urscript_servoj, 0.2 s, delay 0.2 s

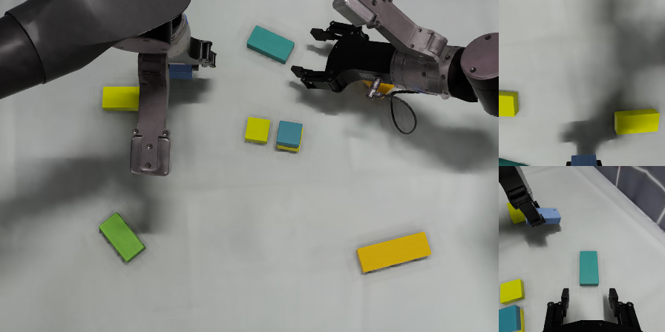R joints 32 36 -49 -76 28 18 37, 505 -69 46, 36 73 -58, 89 -45 -1, 53. L joints -79 26 101 -77 32 -33 -61, 490 105 57, 18 -1 -98, 5 100 0, 30. Camera 149 2 865, 24 2 -97, 0 -100 -2
servoj([0.5630, 0.6299, -0.8524, -1.3291, 0.4851, 0.3071, 0.6390]) # right
rq_move(65) # right
servoj([-1.3858, 0.4594, 1.7686, -1.3466, 0.5520, -0.5768, -1.0578]) # left
rq_move(148) # left

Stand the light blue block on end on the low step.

servoj([0.5651, 0.6288, -0.8495, -1.3310, 0.4852, 0.3070, 0.6364]) # right
rq_move(64) # right
servoj([-1.3829, 0.3163, 1.7236, -1.0781, 0.0557, -0.3705, -1.3104]) # left
rq_move(255) # left
